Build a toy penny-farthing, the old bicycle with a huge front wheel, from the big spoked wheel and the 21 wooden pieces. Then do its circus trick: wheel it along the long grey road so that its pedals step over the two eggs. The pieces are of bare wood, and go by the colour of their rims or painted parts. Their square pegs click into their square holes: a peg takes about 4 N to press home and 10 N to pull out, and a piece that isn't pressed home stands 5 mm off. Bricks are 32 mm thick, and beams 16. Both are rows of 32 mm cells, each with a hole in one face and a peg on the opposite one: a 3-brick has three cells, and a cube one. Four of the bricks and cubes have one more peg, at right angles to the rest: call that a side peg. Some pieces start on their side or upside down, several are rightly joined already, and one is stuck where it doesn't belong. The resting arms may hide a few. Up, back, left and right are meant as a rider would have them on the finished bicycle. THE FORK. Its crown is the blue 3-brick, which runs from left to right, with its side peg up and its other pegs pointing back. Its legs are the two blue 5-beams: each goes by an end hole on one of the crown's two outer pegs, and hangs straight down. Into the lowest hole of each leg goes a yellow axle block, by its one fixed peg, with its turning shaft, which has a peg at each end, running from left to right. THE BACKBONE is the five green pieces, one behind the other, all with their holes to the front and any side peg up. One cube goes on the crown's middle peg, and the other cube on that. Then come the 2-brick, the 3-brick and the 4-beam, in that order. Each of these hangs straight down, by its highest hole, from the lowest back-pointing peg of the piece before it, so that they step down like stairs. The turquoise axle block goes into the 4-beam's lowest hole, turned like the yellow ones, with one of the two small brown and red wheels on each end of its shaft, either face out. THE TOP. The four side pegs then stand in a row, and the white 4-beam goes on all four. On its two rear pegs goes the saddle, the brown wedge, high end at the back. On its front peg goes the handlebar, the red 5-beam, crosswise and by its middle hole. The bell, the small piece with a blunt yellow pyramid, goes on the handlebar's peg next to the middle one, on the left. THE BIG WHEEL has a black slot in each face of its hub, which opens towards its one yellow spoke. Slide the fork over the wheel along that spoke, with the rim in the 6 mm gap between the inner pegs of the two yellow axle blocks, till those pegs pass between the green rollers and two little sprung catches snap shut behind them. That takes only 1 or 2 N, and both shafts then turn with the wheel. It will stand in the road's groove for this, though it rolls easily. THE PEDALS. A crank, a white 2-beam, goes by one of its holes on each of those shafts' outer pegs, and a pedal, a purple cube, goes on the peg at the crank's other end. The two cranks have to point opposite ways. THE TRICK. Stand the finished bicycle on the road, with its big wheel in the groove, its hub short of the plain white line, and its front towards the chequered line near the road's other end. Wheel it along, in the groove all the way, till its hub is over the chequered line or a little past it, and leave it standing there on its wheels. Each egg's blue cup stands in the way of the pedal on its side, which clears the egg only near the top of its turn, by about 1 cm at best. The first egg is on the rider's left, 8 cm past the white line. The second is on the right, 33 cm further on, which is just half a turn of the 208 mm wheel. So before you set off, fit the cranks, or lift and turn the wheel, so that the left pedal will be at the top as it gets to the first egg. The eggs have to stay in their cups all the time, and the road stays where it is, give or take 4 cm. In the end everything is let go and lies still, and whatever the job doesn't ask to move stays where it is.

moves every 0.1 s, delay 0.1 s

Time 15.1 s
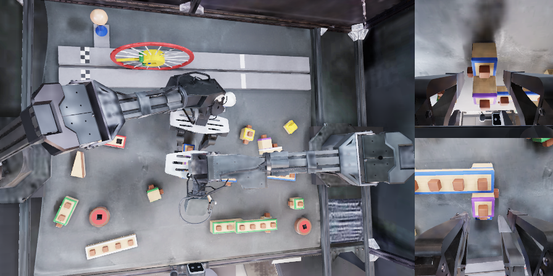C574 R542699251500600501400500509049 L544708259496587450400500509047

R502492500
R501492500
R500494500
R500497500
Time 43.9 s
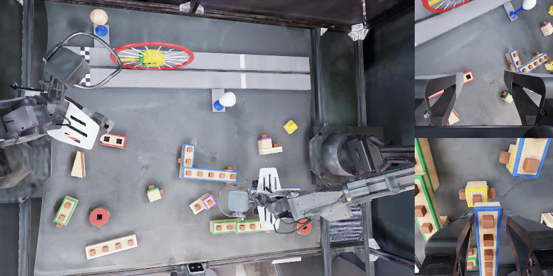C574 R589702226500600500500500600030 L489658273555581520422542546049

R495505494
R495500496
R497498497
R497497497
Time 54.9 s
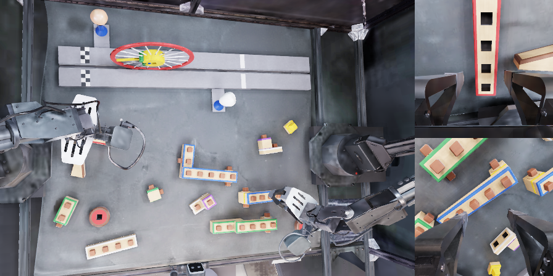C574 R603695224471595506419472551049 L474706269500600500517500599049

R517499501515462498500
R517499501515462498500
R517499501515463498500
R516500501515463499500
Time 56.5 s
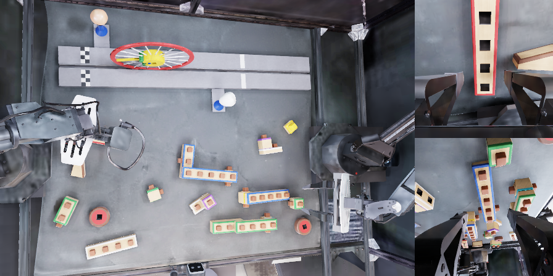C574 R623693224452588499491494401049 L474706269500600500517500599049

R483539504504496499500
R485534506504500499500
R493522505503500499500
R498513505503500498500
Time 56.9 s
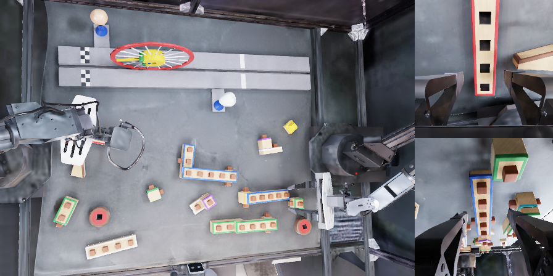C574 R618705223450587495503496400049 L474706269500600500517500599049

R500507506503500498500
R501506507503501499500
R501505506503501499500
R501505506503501498500
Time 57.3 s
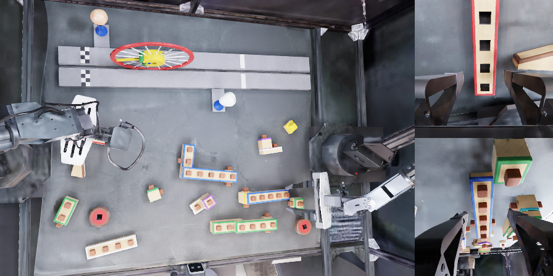C574 R617706223450587495503496400049 L474706269500600500517500599049

R500504504
R500503503
hold
hold
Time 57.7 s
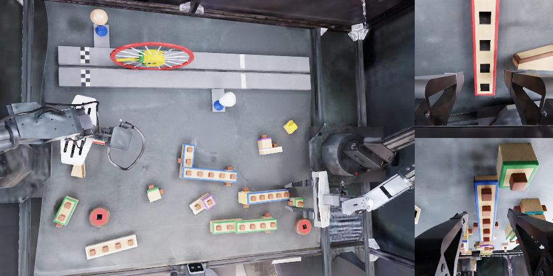C574 R617707224452587497502498400049 L474706269500600500517500599049

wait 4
R495505500 L499510500
R491511500501500501500 L500519500
R487515500 L499525499
R487517500 L498525499
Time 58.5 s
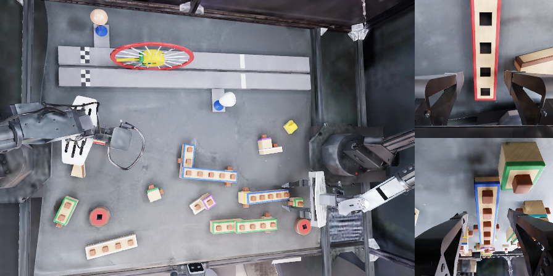C574 R615709224451587498502499400049 L474710269501600500517500599049

R489514500 L498517500
R492511500 L498509500
R495506499 L498504500
R498502500 L498502499
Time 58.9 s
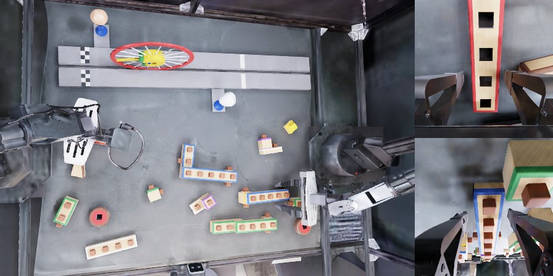C574 R612714224451587499502500400049 L474715269501600500517500599049

L498502499
L498502499
R499499499499501500460 L498502500500501500460
R499499500499501500460 L499501500500501500460
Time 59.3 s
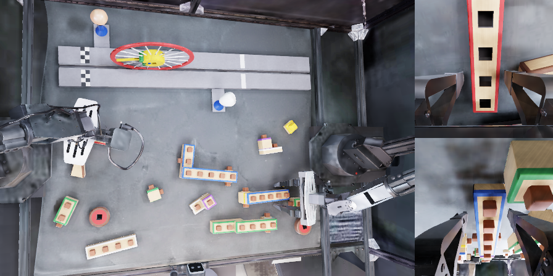C574 R612715224451587499503500400043 L474715269500600500517500598042

R499499500499501500465 L500500500500500500465
R500499500500501500470 L500500500500500500470
R500499499500501500470 L500500500500500500470
R500499499500500500471 L500500500500500500470
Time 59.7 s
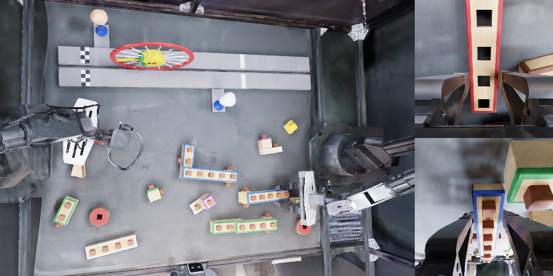C574 R612715225452588499502500400030 L474715269500600500518500598031

hold
hold
hold
hold
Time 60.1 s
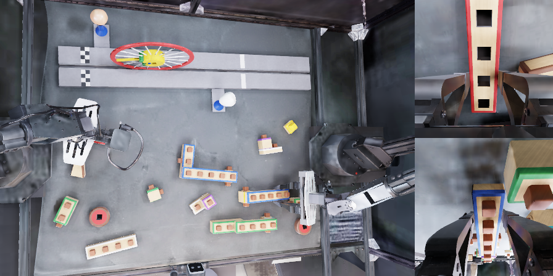C574 R612715225452588499501500400030 L474715269500600500518500598031

R499493499
R499485499
R498469499
R498457500
R495452503498511499490
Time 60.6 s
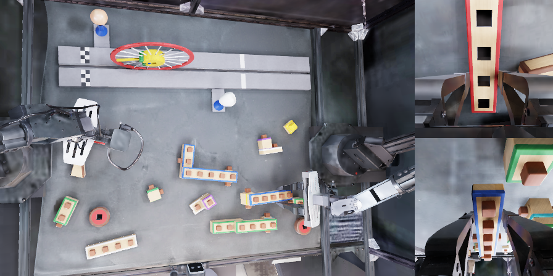C574 R611708225451587499504501400031 L474715269500600500518500598031

R491452505496520496490
R485468508495529494490
R480482511494536493490
R477494513495539494490
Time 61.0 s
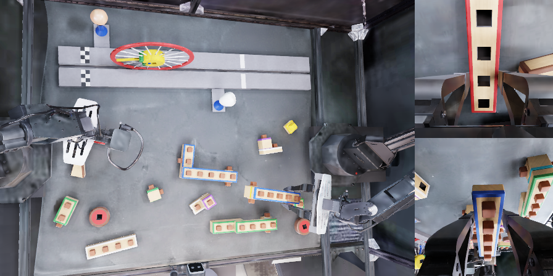C574 R607694226456589507478497402031 L474715269500600500518500598031

R475499512495539494490
R475501512495539495490
R475501513495539496490
R475501513495539497490
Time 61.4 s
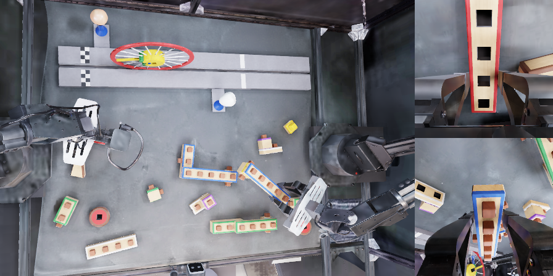C574 R600693230468593519440496420031 L474715269500600500518500598031

R475501513495539498490
R475501514496539499490
R475501514496539499490
R475501515496540500490
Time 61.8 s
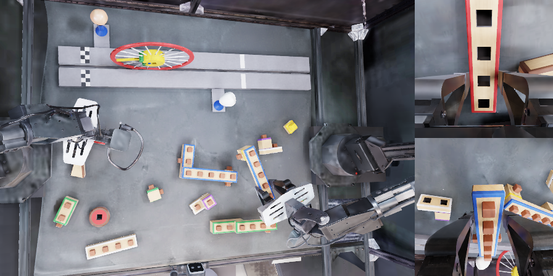C574 R591695235484595527407495463031 L474715269500600500518500598031

R475501516496540500490
R475500516496539500490
R476500517496539500490
R475499518497540501490
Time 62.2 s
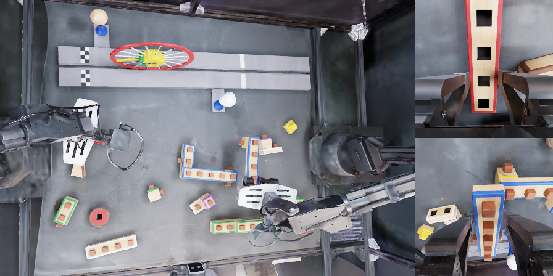C574 R583696240499596528401496512031 L474715269500600500518500598031

R474499517497540501490
R473499517497539501490
R473499517498539501490
R472498518498540501490
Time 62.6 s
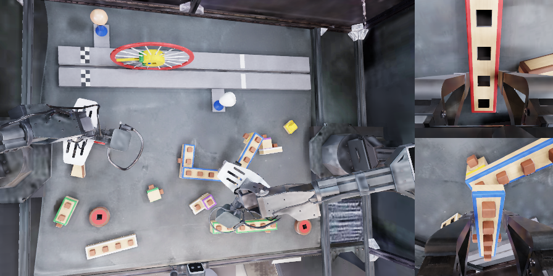C574 R575697245511597523415497553031 L474715269500600500518500598031

R472498517498540501490
R470497518498540502490
R470497518498539501490
R470497518498538501490
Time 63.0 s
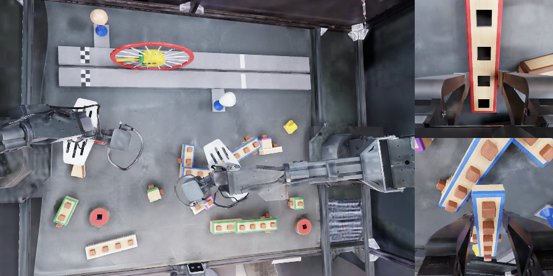C574 R565699251522597513456498590031 L474715269500600500518500598031

R470499518498537501490
R472501516499532501490
R475503515499528501490
R484507510499517501490
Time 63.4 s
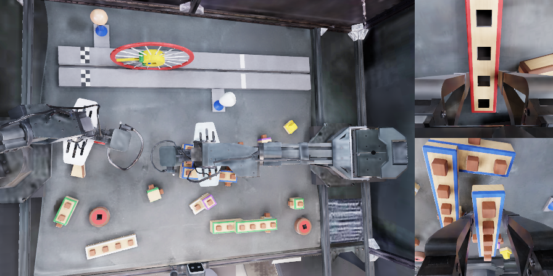C574 R556702256526597501498499600031 L474715269500600500518500598031

R490511506500509502490
R494505503500504503490
R495498501500502503490
R497494501
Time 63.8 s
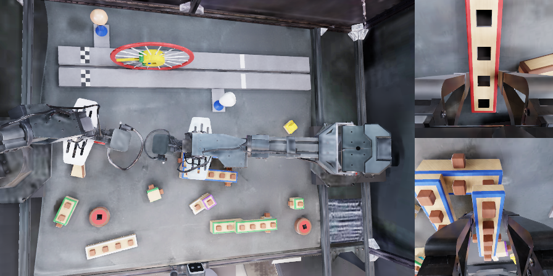C574 R553706258527596498509500600031 L474715269500600500518500598031

R498494501
R498494501
R498494501
R498494501
R498494501
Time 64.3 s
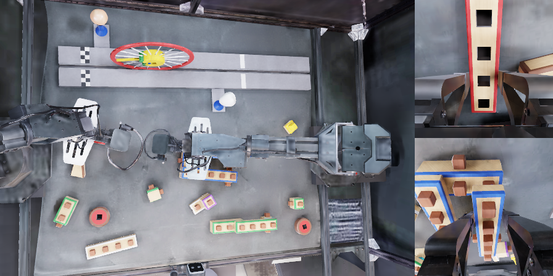C574 R553706258526596498509500600031 L474715269500600500518500598031

R498495501
R498495502
R498495502
R498495501
R499496500
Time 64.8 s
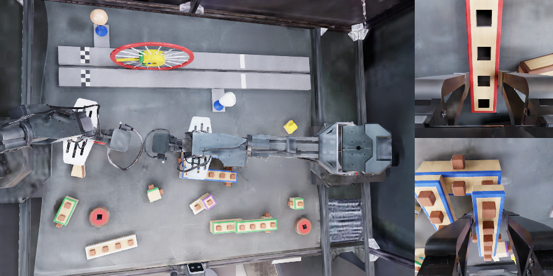C574 R553706258526597498510500600031 L474715269500600500518500598031

R499498500
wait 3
R498502500
R498505500
R498505500
